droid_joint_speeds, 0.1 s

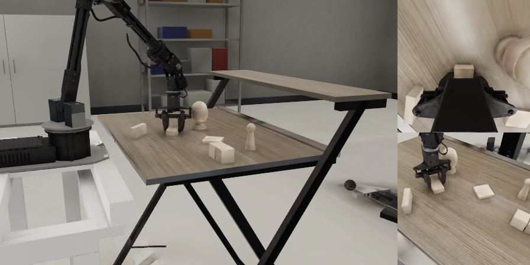R joints 25 15 26 0 50 -41, 271 127 16, -1 -1 -100, 91 -41 -1, 28. Camera -20 -852 252, 34 91 -24, 94 -35 0

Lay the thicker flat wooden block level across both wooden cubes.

[-0.35, -0.28, 0.19, 0.00, 0.22, -0.66, 1.00]
